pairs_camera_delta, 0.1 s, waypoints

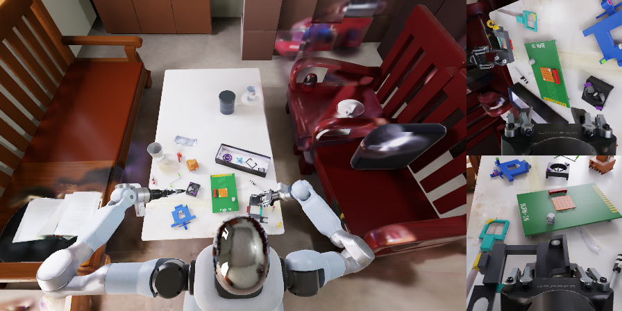R 135 260 1395, -69 31 66, 14 -83 53, 46. L -272 187 1262, 69 1 72, -71 20 68, 62. Camera 1383, 2 -53 -85

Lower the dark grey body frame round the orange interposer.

R: position x=-40 y=-26 z=+5 rotation rx=+0.2 ry=+1.1 rz=-4.0 grip=-45 | L: position x=+0 y=+0 z=+0 rotation rx=+0.0 ry=+0.0 rz=-0.1 grip=+1
